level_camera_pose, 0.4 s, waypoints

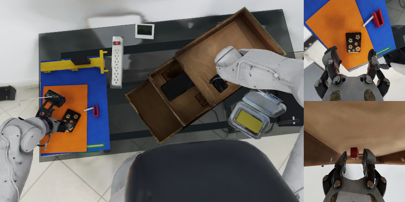R 358 921 353, 41 85 33, -63 0 77, 47. L -364 953 122, 15 94 31, 91 0 -42, 86. Camera 1056, 0 98 20, 100 0 0
R590730338541585533437500577047 L409738280515594531591500458086

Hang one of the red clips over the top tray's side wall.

R590730338540586532437500578003 L409738280514594531591500458086
